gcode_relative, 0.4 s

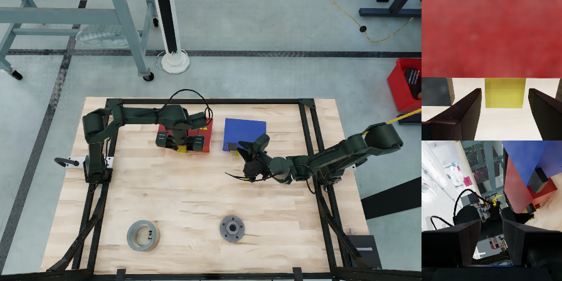R 68 -107 178, 66 73 -19, -37 9 -92, 28. L 105 125 57, -9 1 -100, -11 -99 0, 40. Camera -304 10 1007, 43 -1 -90, 0 -100 1

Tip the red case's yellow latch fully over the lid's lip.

T1 G91 G1 X0.0 Y0.0 Z0.0 A0.0 B0.0 C0.0 S28.6
T2 G91 G1 X-2.9 Y9.1 Z31.5 A-2.2 B-1.4 C-4.2 S40.1
